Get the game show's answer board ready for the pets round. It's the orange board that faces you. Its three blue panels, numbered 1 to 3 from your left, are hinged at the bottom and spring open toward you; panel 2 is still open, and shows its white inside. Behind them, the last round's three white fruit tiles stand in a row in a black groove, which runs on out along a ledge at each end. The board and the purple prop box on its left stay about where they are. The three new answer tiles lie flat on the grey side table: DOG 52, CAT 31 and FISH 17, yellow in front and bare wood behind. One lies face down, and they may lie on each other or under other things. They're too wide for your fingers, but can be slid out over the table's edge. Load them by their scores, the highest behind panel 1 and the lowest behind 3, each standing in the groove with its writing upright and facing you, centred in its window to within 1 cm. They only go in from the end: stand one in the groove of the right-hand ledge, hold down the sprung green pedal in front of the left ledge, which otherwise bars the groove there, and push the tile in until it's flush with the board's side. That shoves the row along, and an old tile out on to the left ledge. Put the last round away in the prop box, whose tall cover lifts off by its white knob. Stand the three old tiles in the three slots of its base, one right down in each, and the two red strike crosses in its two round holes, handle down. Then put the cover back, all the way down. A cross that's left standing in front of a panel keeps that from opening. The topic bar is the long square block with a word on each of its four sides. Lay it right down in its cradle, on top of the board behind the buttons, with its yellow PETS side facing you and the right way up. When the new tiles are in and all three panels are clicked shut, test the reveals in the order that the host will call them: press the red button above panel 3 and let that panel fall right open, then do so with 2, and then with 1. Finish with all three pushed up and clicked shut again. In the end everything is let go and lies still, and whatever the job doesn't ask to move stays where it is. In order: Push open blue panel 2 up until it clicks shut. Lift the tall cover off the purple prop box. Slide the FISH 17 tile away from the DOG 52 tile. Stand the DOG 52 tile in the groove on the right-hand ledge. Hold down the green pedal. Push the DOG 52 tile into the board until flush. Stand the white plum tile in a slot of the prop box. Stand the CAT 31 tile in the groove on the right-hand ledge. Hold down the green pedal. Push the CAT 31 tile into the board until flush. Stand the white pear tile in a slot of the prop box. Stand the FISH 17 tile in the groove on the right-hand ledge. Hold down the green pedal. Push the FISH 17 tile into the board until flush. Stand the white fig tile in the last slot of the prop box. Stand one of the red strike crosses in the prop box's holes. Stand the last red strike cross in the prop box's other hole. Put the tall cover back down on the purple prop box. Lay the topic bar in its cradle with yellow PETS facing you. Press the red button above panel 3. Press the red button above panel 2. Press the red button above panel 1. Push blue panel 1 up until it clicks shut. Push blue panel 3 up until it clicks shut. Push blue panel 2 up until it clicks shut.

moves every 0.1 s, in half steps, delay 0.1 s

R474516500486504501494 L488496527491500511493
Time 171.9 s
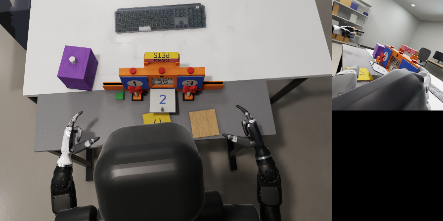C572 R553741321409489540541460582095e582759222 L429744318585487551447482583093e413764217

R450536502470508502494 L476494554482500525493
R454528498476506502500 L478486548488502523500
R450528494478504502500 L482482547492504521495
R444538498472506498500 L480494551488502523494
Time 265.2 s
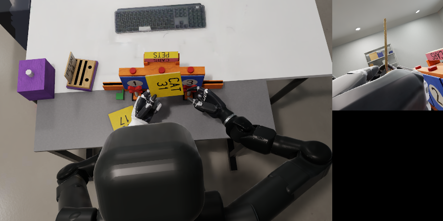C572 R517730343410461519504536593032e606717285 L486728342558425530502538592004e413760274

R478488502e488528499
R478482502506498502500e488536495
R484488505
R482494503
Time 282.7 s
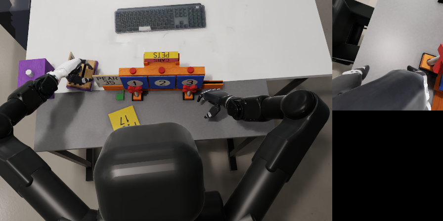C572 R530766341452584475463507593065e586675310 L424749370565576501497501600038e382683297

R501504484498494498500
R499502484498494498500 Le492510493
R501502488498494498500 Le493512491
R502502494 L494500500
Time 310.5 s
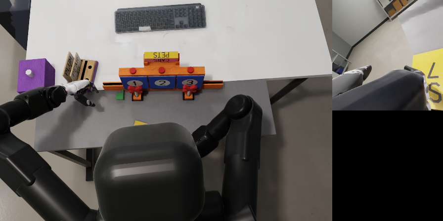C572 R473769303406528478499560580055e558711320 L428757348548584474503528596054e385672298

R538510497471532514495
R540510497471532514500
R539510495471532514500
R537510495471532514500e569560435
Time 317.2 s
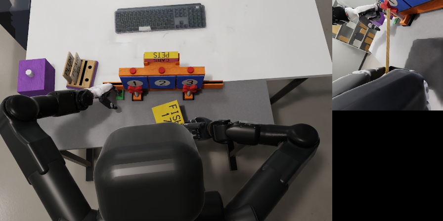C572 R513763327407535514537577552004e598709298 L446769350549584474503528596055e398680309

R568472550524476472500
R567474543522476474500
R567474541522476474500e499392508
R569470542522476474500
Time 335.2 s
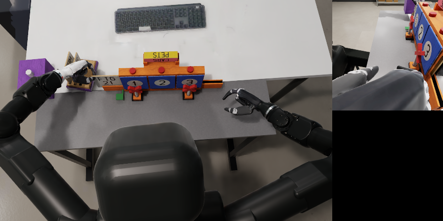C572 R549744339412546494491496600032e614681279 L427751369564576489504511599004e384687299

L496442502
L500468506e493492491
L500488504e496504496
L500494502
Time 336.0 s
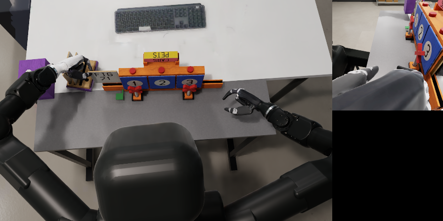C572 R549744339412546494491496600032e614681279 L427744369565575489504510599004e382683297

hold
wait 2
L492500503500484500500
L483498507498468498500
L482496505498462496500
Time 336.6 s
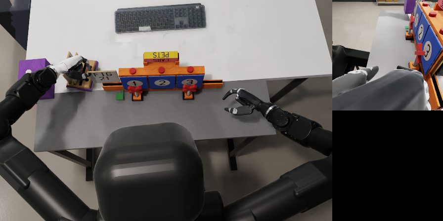C572 R549744339412546494491496600032e614681279 L425745369565576494497511599004e382683296

L484494505500462498500
L487494507500464498500
L491494507500464498500
L491494507500462498500
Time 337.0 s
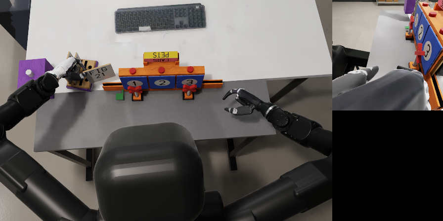C572 R549744339412546494491496600032e614681279 L422745371565575511470512595004e380681293

L492496505500464498500e509480507
L493498508500464498500e513478513
L491496509500464500500
L499498508500466500500
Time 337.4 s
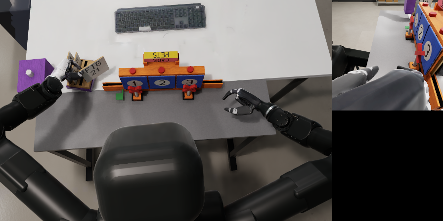C572 R549744339412546494491496600032e614681279 L418744373560574532442513580004e381679295

L499498508500466500500
L497500508500466500500
L497498510500466500500
L495500510498464500500e536482531
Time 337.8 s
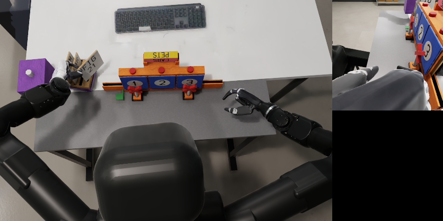C572 R549744339412547494491496600032e614681279 L416744375551573545425513565004e384677298

L497500510498464500500e540480533
L499494514502466502500
L497492514502466500500
L495496514502464500500
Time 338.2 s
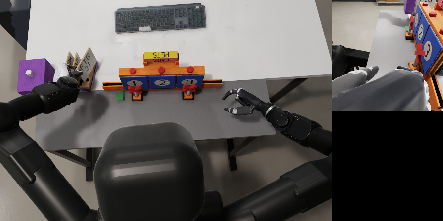C572 R549744339412547494491496600032e614681279 L413745376536575556409514540004e391674304

L495496514502462500500e553480534
L499506510502476498500e550478530
L499506510502490504500
L495508508502494502500
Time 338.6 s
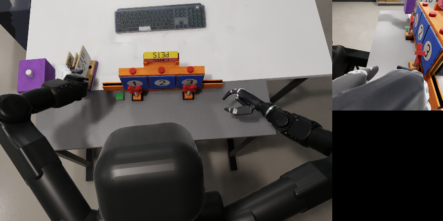C572 R549744339412547494491496600032e614681279 L411746377526574562404515523004e398673308

L494514504
L496512502500496500500e525488512
L492514499e529482512
L496508500
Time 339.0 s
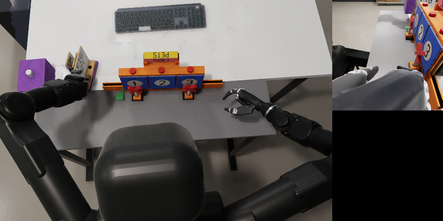C572 R549744339412547494491496600032e614681279 L410749377524574562403515520004e399673309

L498500504
hold
Le515492507
Le515490507
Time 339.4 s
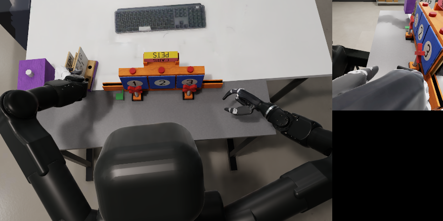C572 R549744339412547494491496600032e614681279 L409749377524574563403515520004e401671310

L502498504
L506496504
L504498502
hold
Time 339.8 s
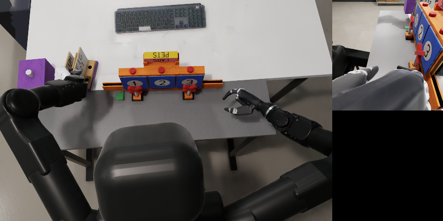C572 R549744339412547494491496600032e614681279 L409749377524574563403514520004e403671310

hold
hold
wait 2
L500502500498498498500
L500502500496496498500
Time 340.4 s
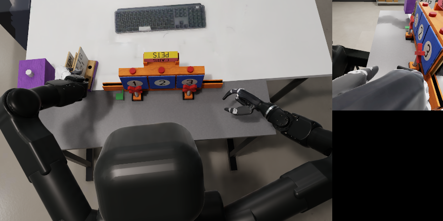C572 R549744339412547494491496600032e614681279 L409749377524574563403515519004e403670311

L498504500
L494508500
L492510497e508498503
L490512495e506498502
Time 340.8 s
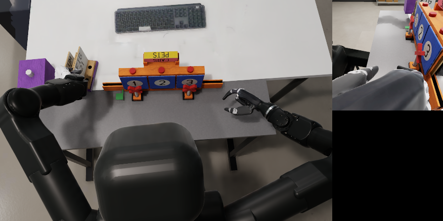C572 R549744339412547494491496600032e614681279 L409750378524574563403516518004e403670311

L494508496
hold
hold
hold
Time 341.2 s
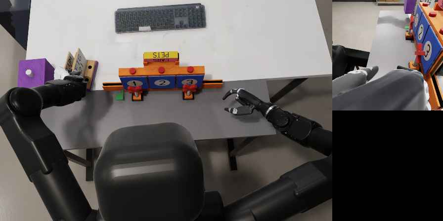C572 R549744339412547494491496600032e614681279 L408751377523575562403515518004e404671311

hold
L496506500
L492510497
L490514495
L490510497
L494512498
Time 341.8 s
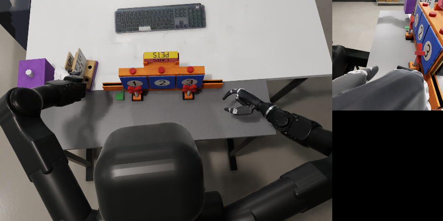C572 R549744339412547494491496600032e614681279 L407752377524574562403516519004e404671311

L496512500
L496510500
L498506500
L500504498
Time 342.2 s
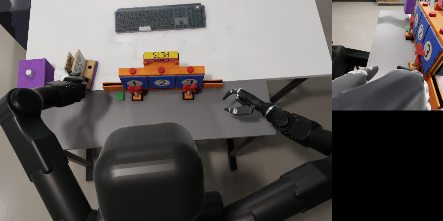C572 R549744339412547494491496600032e614681279 L407753377524574563403516518004e404672311

L500504498
L500504500
hold
L500504498
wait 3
L500506500
L500512500
L500516500
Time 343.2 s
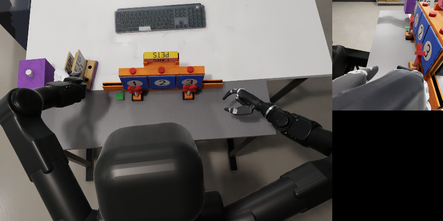C572 R549744339412547494491496600033e614681279 L407754377524575562403515518004e404673311

L500514500
L500508500502500500516
L500502502502500500516
L502500500500500500509
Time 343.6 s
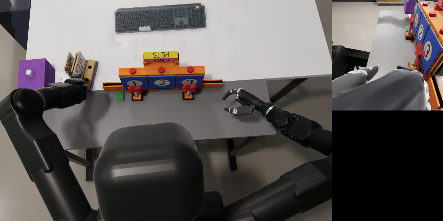C572 R549744339412547494491496600033e614681279 L407756377524574563403515518009e404674312

hold
hold
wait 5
L499478482500504500500
L499456462498510500500
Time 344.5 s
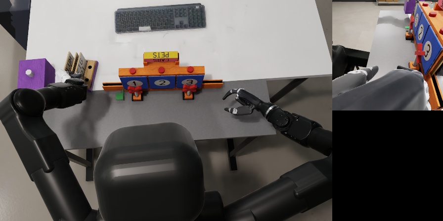C572 R549744339412547494491496600033e614681279 L407756376524575562403516519010e403674312

L501456466498522504505
L503468482496532506505
L513488487491536507506
L513492487493536508505e474492480
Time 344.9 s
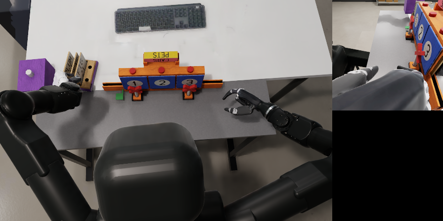C572 R549744339412547494491496600033e614681279 L410751371533577554408514536012e400667308

L515494489495538510505e472498480
L513498487495536508500
L517502485495536510505
L517500487495536510505
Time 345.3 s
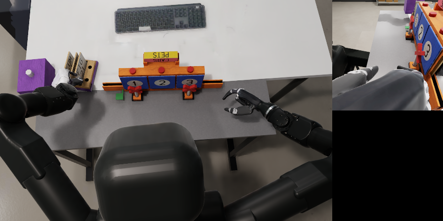C572 R549744339412547494491496600033e614681279 L415750369541582540422509562016e396666305

L515500489497536512506
L513498491499536514505e485500489
L515500489501536514506e483502489
L515498489501534512505
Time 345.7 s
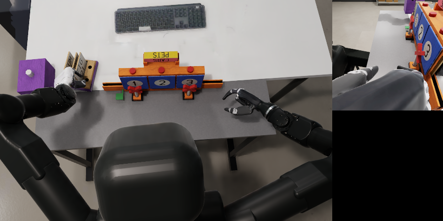C572 R549744339412547494491496600033e614681279 L418750367541586529441501581019e396665304

L517504485501536514505
L517504487503536514500
L521502490505536514505e489506493
L523500490507536515505e489508493
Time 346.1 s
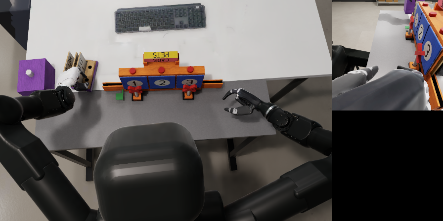C572 R549744339412547494491496600033e614681279 L422751365539590521461496592021e395665303

L521500490507534513506
L517506485507534515505
L519506485509534515506
L521504488509534515506e488510495
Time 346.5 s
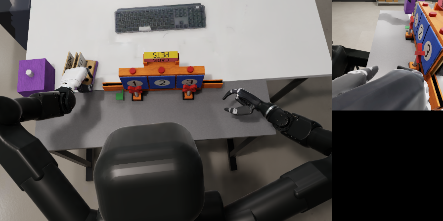C572 R549744339412547494491496600033e614681279 L427751362533593517490486598026e394666303

L523502490511534515506e485514493
L519504487511532515505
L515506485511532515505
L519504487513534515505
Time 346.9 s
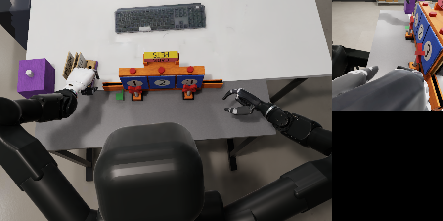C572 R549744339412547494491496600033e614681279 L431751361527595517513479597029e393667303

L523504488515534515505e488516495
L527504486515534515500e484520495
L521506484513530513506
L517508485513530513505
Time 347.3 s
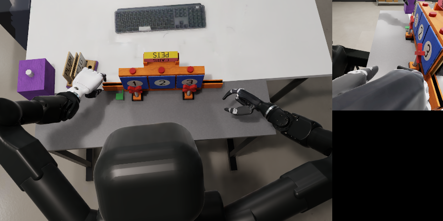C572 R549744339412547494491496600033e614681279 L436752358521595521540472587032e393668303

L521504486517532515506
L523504486517532515506e488518495
L525504486517532515507e483522493
L521506488517528513506
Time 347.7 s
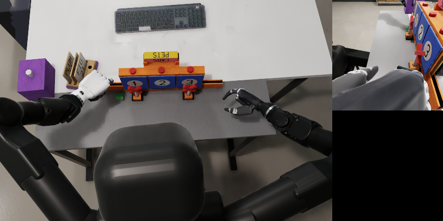C572 R549744339412547494491496600033e614681279 L441752355516594529565467569037e393670304

L519508485515528515506
L527506486517532517505e496514502
L531504486519532520506e494518500
L527504490517528515506
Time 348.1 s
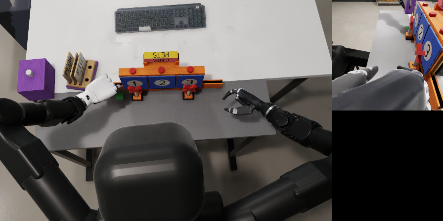C572 R549744339412547494491496600033e614681279 L446754353512592538582470548040e393672304

L525508488517528517505
L531508490519530520500
L537510491518528522500e503520508
L537508495518526522500e500524504
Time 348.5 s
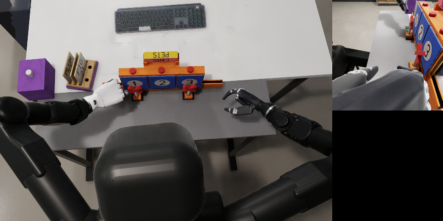C572 R549744339412547494491496600033e614681279 L450755351509589546592476529042e395674306

L538510497519524520500
L533516495514520521500
L533512495509516515500
L528508500507510511500
